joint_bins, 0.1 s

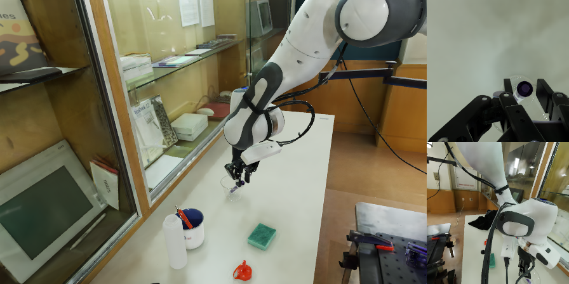R joints -14 38 -12 -113 13 153 3, 559 -271 103, 4 -4 -100, 62 78 -1, 34. Camera 329 512 674, 35 -82 -45, -93 -36 -6

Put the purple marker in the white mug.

128 128 128 128 128 128 127 98
